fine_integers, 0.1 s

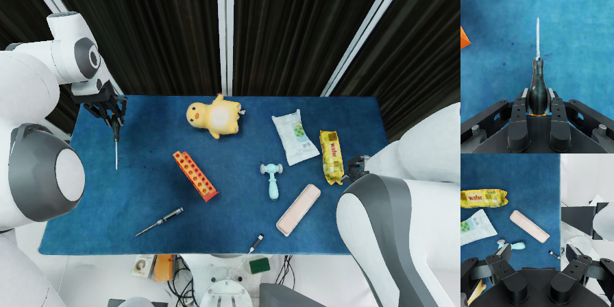R 326 -253 302, -2 -1 -100, -100 1 2, 85. L 593 410 105, -34 -7 -94, -19 98 0, 28. Camera 197 5 833, 39 1 -92, 6 -100 2
32561,-25291,30160,21991,-22181,-154,8494,59288,40978,10549,2588,-27808,500,2803

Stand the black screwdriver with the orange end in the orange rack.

32561,-25291,30161,21991,-22181,-154,8494,59069,40542,10943,2850,-28103,480,19
